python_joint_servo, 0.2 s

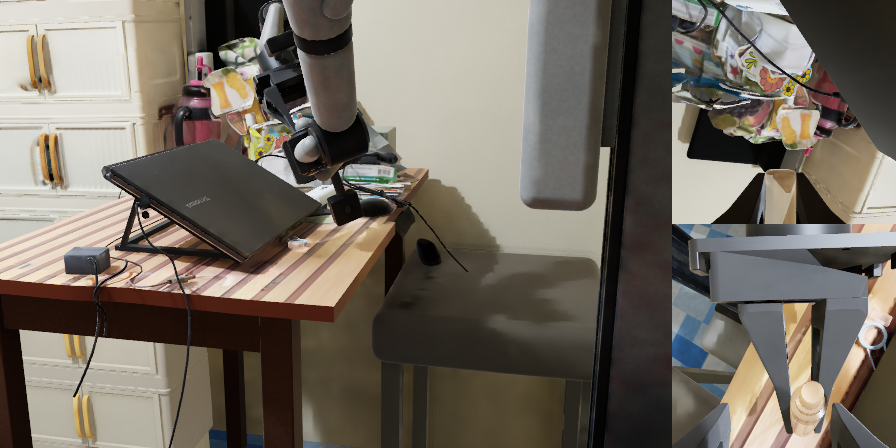R joints -62 49 -70 -94 23 5 -83, 353 -92 176, -52 42 -74, 83 44 -33, 42. L joints -61 25 -116 -90 -101 40 0, 344 -91 120, 40 -88 -27, 82 47 -32, 12. Camera 31 1043 307, 23 -94 -24, -97 -24 -1
right.servo_j([-1.074, 0.848, -1.228, -1.645, 0.403, 0.095, -1.457])
right.gripper.move(0.042)
left.servo_j([-1.068, 0.438, -2.024, -1.568, -1.759, 0.705, -0.001])
left.gripper.move(0.012)

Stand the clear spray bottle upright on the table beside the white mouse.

right.servo_j([-1.068, 0.840, -1.236, -1.655, 0.400, 0.093, -1.417])
left.servo_j([-1.078, 0.430, -2.033, -1.563, -1.773, 0.703, 0.002])
left.gripper.move(0.000)
